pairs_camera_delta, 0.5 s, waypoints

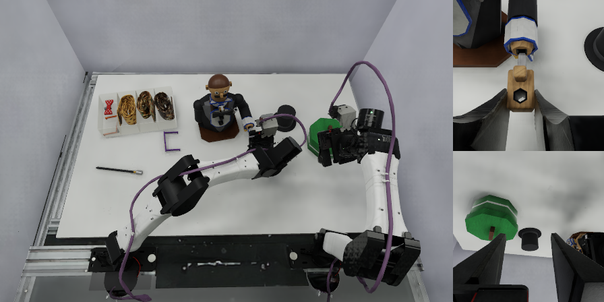R 320 14 904, -19 -6 98, -96 24 -17, 61. L 99 -44 1033, -22 -65 73, 98 -18 13, 26. Camera 962, 3 -50 -87

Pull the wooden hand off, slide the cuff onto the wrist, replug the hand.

R: position x=+1 y=-1 z=+0 rotation rx=-0.2 ry=+0.0 rz=+0.2 grip=-1 | L: position x=-1 y=-5 z=+3 rotation rx=-0.4 ry=+0.3 rz=-0.1 grip=-10
